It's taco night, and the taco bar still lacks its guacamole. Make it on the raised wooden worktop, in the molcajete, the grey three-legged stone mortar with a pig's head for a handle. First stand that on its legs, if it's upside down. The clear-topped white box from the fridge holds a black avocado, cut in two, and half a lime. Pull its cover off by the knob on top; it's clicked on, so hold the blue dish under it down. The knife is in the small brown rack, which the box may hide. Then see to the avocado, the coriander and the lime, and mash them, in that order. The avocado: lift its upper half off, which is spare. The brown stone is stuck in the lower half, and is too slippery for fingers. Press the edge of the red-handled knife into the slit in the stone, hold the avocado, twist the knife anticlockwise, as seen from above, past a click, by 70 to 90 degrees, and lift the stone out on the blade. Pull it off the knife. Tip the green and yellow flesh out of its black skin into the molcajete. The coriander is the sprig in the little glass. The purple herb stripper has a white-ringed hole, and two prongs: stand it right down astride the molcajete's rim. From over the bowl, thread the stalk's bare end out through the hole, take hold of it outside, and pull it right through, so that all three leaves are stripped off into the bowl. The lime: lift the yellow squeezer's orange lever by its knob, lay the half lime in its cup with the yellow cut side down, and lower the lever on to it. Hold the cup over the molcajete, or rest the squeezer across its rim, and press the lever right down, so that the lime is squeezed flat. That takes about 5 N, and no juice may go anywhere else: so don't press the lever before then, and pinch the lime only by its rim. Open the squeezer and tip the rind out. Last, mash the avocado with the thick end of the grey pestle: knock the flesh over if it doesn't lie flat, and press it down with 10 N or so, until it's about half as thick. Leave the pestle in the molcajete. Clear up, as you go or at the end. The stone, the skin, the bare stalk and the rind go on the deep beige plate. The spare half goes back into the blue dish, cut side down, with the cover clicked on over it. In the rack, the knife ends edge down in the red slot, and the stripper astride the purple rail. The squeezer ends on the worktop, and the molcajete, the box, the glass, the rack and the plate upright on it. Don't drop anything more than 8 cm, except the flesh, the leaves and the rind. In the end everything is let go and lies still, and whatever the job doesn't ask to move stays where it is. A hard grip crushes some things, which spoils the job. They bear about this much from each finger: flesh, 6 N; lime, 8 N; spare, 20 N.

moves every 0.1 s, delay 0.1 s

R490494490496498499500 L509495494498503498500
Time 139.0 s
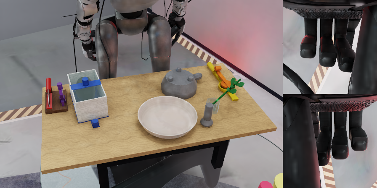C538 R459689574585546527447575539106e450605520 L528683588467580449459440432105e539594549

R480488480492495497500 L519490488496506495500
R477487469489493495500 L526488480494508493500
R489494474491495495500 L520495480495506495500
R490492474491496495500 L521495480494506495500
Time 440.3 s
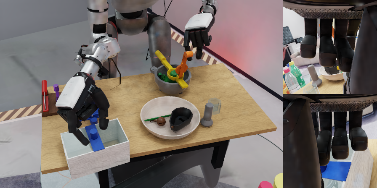C538 R469646397549579462440500420054e466622478 L551644494479595476562532572044e571569540

L502501501500500499505
L502501501500500499505
L501501501500500500505
L500500500500500500505
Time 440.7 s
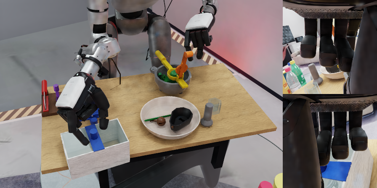C538 R469646397549579462440500420054e465622479 L552644495480595477562531573045e570569540

L500500500500500500505
L500500499500500500505
L499500499500500500505
R498500500 L499500499500500500505
R496501500 L499500500500500500505
R497501500500500500460 L500500500500500500505
R497499499500500501460 L500500500500500500505
R497499499500501501478 L500500500500500500505
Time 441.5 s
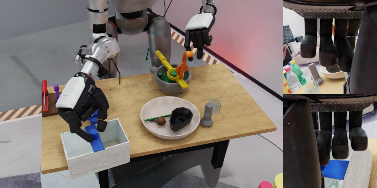C538 R469646397550578463440500420019e465622479 L552644495480595477562531573045e570569540

R497500499500501501489 L500500500500500500505
R497499499500501501489 L500500500500500500505
R498499499500500501488 L500500500500500500505
L500500500500500500505
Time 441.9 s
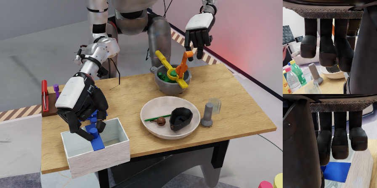C538 R468646397549579463440500420019e465622479 L552644495480595477562531573045e570569540

hold
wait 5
R500486501
R500473503
R499465499499493500490
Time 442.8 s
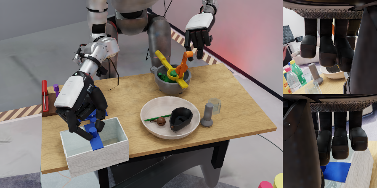C538 R467644398549579464440500420019e463621477 L552644495480595477562531573045e570569540

R498465494499487500490
R499474493500480499490
R498480493500478498490
R498485497500477498490
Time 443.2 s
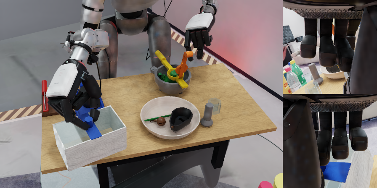C538 R466633395553580474457499410019e454618472 L552644495480595477562531573045e570569540

R498485499500477498490
R496487504500477498490
R494488507499478498490
R494489513499477498490
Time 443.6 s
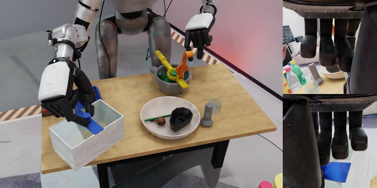C538 R465631396558581488480500402020e446614472 L552644495480595477562531573045e570569540

R493488516498477498490
R493488521498477498490
R493487525498478497490
R493488531498478497490
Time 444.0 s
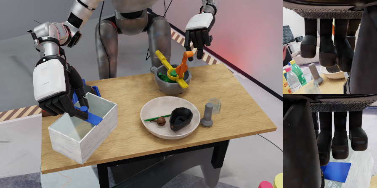C538 R463630402558581506507502400020e439611476 L552644495480595477562531573045e570569540

R492488534498478496490
R492488538497478496490
R493488538497479496490
R495487529496485496490
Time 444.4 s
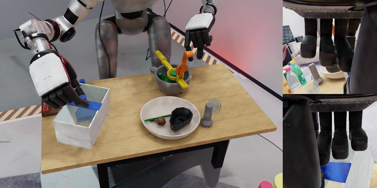C538 R461630415554581523534505406020e435608480 L552644495480595477562531573045e570569540

R495488529496487496490
R494490533497486495490
R494491535497486495490e489489517
R494492536497487495490e488487520
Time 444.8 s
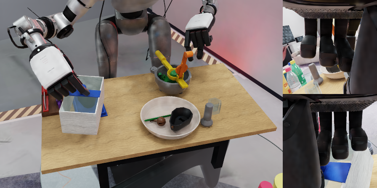C538 R458631428548580535553505415020e432606484 L552644495480595477562531573045e570569540

R494491537496487495490
R496490536495487494490
R497489523496492494490
R496492524497493495490e491485517
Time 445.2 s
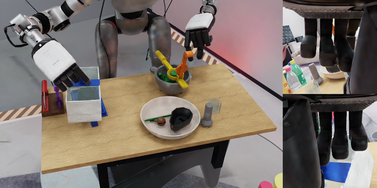C538 R457632442542580543566505425020e429602490 L552644495480595477562531573045e570569540

R495494528497493495490e490481520
R495496534497491495490
R498493521495494494490
R498497514495496495490
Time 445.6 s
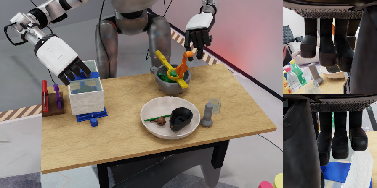C538 R455633452537580547575505434020e427598495 L552644495480595477562531573045e570569540

R497503512497498496490e496490507
R497505511498499496490e495488506
R497502508498500496490
R499501499497503495490
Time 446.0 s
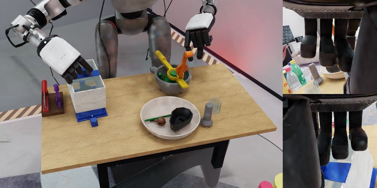C538 R455637458534580550579505438020e427597496 L552644495480595477562531573045e570569540

R498501496497504496490
R498501495498505496490
R497502497499504497490e499498500
R497502497499504497490e499497500
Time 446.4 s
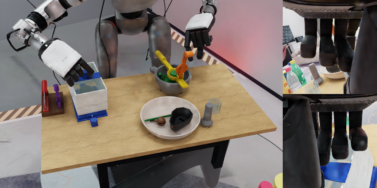C538 R455640458535580549579503439020e427598496 L552644495480595477562531573045e570569540

R497502496498504497490
R497500495498505497490
R497496495498505497490
R497495496499505498490
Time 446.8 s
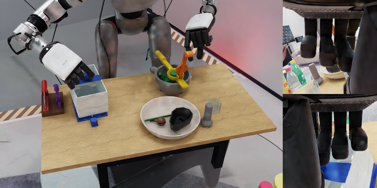C538 R455642458535580549580502440020e427599495 L552644495480595477562531573045e570569540

R497494496499505498490
R496494497499505498490
R496494497499505498490
R496494497499504498490
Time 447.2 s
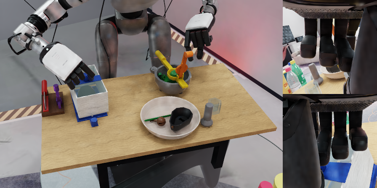C538 R455642458536580549579502439020e427599495 L552644495480595477562531573045e570569540

R497495496499504498490
R499495496498503498490
R500496496
R500498498
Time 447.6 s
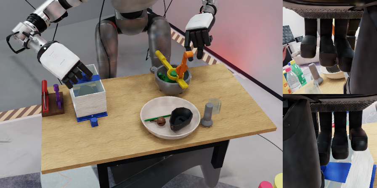C538 R454641457538579547577501436020e427598495 L552644495480595477562531573045e570569540

R501499499
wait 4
R500502500
R500503501
R500505501
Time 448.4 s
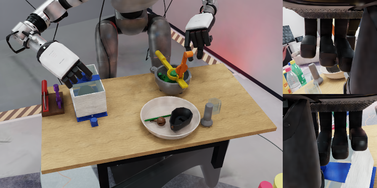C538 R454641457539580546577499436020e427598495 L552644495480595477562531573045e570569540

R500506503
R500507503
R500507503
R499507502
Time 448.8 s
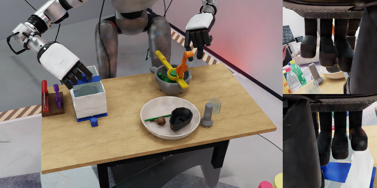C538 R455642457540580545577498436020e428599495 L552644495480595477562531573046e570569540

R499508503
R499506503
R500505504
R500504504503499501490
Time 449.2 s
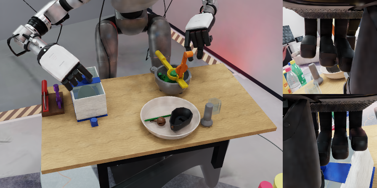C538 R455643456540580544576498435020e428600494 L552644495480595477562531573046e570569540

R499504504503498502490
R499504505502498501490
R499503504
R500502502
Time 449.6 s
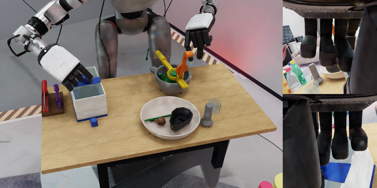C538 R455644457540580546577499436020e428600494 L552644495480595477562531573046e570569540

hold
hold
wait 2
R499503501
R499506501
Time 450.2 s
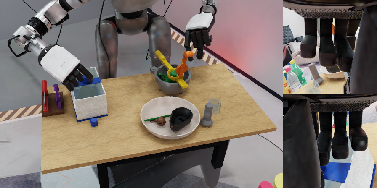C538 R455644457539580546577499436020e428600494 L552644495480595477562531573046e570569540

R498507502501500501490
R498507504501500502490
R498506505502499502490
R498507507503499503490
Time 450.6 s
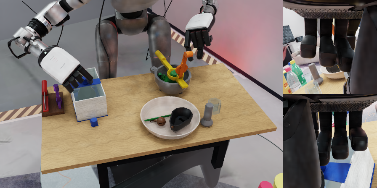C538 R455645457540579546577499436020e429601493 L552644495480595477562531573046e570569540

R498506506503499502490
R498506505502499502490
R498505505
R498505504
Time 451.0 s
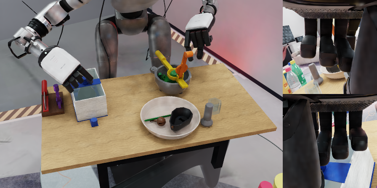C538 R454646457539580547577499436020e429601493 L552644495480595477562531573046e570569540

R499504504
R498504504502500502490
R499504504
R499504504
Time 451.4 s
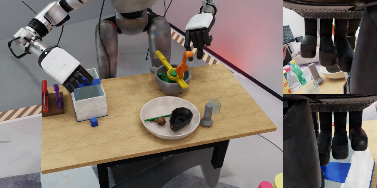C538 R454646457538580547577500437020e429601493 L552644495480595477562531573046e570569540

R499504504
R499504504
R499504504
R499504503
R499504504
R499504504
R499504503
R499504504
R499502502501500500490
R500500499500501499490
R500498500
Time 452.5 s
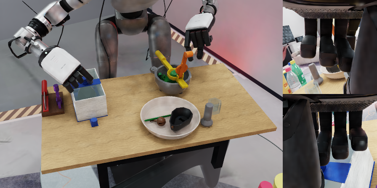C538 R454646457538580547577500437020e429601494 L552644495480595477562531573046e570569540

R500496500
R500494500
R500493498
R501494497
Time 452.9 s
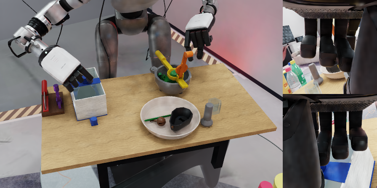C538 R454645458538579549577502437020e428600494 L552644495480595477562531573046e570569540

R501495495
R501495495497501499490
R501495495497501498490
R501495495497501498490
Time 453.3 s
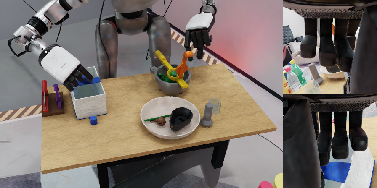C538 R454645459537579549578503437020e428600494 L552644495480595477562531573046e570569540

R502496494497501498490
R502496495497501498490
R502497496
R501498497
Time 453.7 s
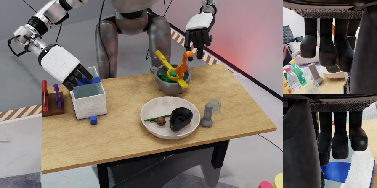C538 R454644458538579548577501437020e428600494 L552644495480595477562531573046e570569540

R501498498
hold
hold
hold
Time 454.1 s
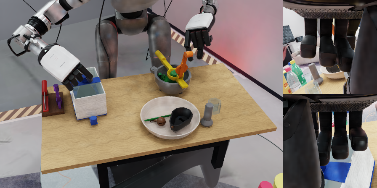C538 R454644458538580547577500437020e428600494 L552644495480595477562531573046e570569540

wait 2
R500503500
R499505500
R499507500
R499508502
R499506503502499501540
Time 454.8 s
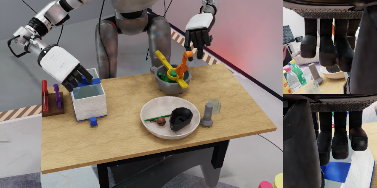C538 R454645457540580546577499436020e429601494 L552644495480595477562531573046e570569540

R499504503502499501540
R500503504502499501527
R499504505502498502512
R499504505502498502507
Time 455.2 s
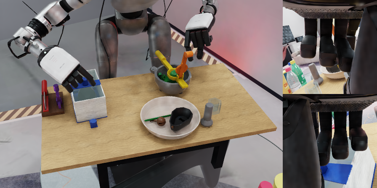C538 R455645456541579545576497435043e429601493 L552644495480595477562531573046e570569540

R498504504502499502505
R499504504502499502505
R499502502501499501505
R500487501500499500505 L503500500
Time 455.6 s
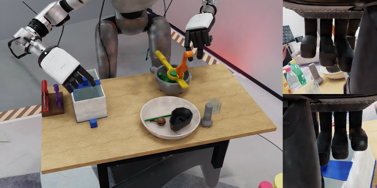C538 R454646457539579547577500436045e428601494 L552644495480595477561531573046e570569540

R501472501500500500505 L506501500
R514466494498498496505 L508501501500499500500
R527467484496496491505 L508501501e496500505
R526477485496496491505 L506500500e495499506
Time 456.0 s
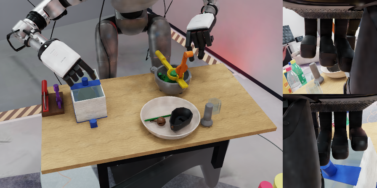C538 R456639458538579549579500438045e427597496 L553644495480595477561531573046e571569539

R529484487497495490505 L505500500500499500500
R534489487497494489505 L504501501
R540490485497492488505 L505502502
R526494491499494492505 L504501502
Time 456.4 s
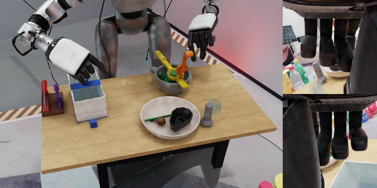C538 R469633452545575548582486445045e428599492 L555644495480595477560531574046e570569541

R526495493499494493505 L504500501500499500500
R531494491497493492505 L505500500
R539491488495492491505 L507500500
R527495494497494494505 L506500500
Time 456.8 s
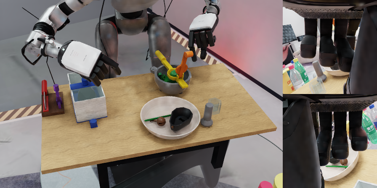C538 R479631449548573550585476453045e430603486 L555644495480595477560531574046e569569541

R528495495497493495505 L505500500500498499500e495500505
R533493494496492494505 L506500500e494500506
R541491492494490493505 L506501500
R528494496497494495505 L503501501
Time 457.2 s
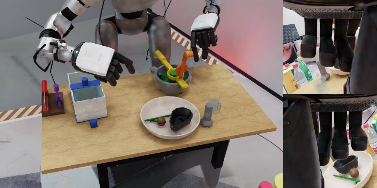C538 R488629446548572550587470461045e433606481 L557644495481595476558531575046e568569542

R528494498496493497505 L504501501
R533492497495491497505 L505500500
R542489496492488496505 L506501501500499500500
R529493498495492497505 L505500500e496501504
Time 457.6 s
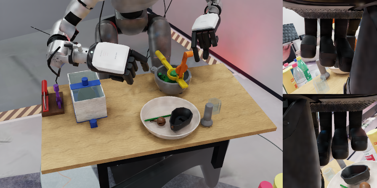C538 R501626445545573551589463474045e439610474 L558645495481595477559530575046e568569542

R529494502495492500505 L506500500
R534491502493490501505 L506500500
R540488501492488501505e519500474 L506501502500500499500
R540488504492486503505e521496471 L506500501
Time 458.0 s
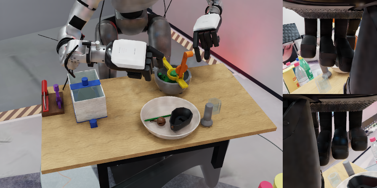C538 R512623445539577550592462487045e445611467 L559645495481595476558531576046e568570543

R540489508492485505505 L507500500500499499500
R532491508493488505505 L507500499
R531492511494488507505 L508500499500498500500
R531491512493487509505 L509500500e495502505
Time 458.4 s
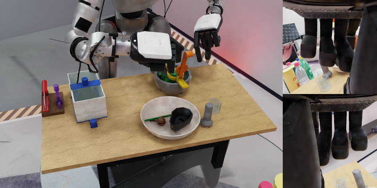C538 R523621447526583549595468503045e453609458 L560645495481595476558530576047e567570543

R526491510494489507505 L508500500e494502506
R521493510495490508505 L507500500
R518493510495491508500 L506501501500500499500
R520491509495491508500 L507501501
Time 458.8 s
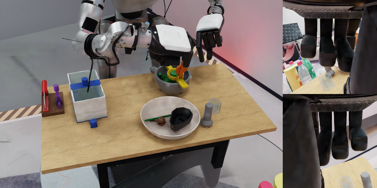C538 R531618451512588546596478518045e461606452 L562645496481595476556531577047e566570544

R514494507497494506500 L506500500
R512494505497495505500 L506499500
R511493504497495504500 L506499499
R511492504496495504500 L506499499
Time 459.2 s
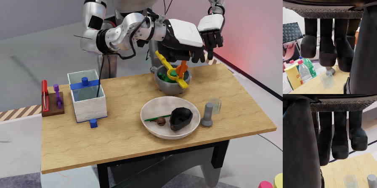C538 R534618453502590544596486524045e466604448 L562646496481595476556531577047e566571544

R510493504497495503500 L506499499500499499500e496500504
R510492503497496503500 L506499499e495500505
R511492503497496503500 L506499499
R510492503496496502500 L504500500
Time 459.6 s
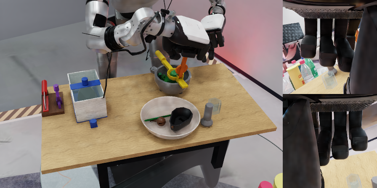C538 R537617455494590543595492530045e471601447 L563645495481595475555532577047e565571545

R508493501497497501500 L505500501
R506493499497499500500 L505501501
R505493498 L504501501
R505493498498499498500 L503500501
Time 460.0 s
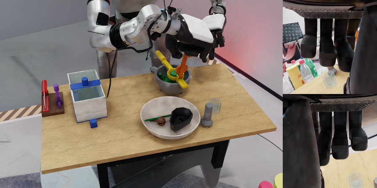C538 R538617455491590542595495532045e474600446 L564645495481595475555531577047e565571545

R505492499497499497500
R505492499497499497500
R503493500498499498500
R502496498
